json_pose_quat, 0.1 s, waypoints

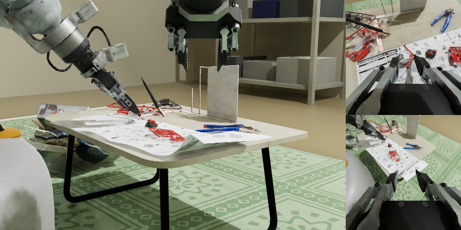R 334 -305 152, 47 60 -65, 79 -61 0, 42. L 413 37 29, 65 -15 -74, -22 -98 0, 33. Camera -53 -805 198, 55 82 -18, 83 -56 0
{"right": {"position": [0.334, -0.305, 0.152], "rotation": [0.185, -0.814, -0.400, -0.378], "gripper": 0.042}, "left": {"position": [0.413, 0.037, 0.029], "rotation": [0.040, 0.928, -0.104, 0.356], "gripper": 0.033}}

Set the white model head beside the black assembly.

{"right": {"position": [0.334, -0.305, 0.151], "rotation": [0.183, -0.815, -0.400, -0.378]}, "left": {"position": [0.410, 0.036, 0.026], "rotation": [0.041, 0.928, -0.102, 0.356], "gripper": 0.023}}
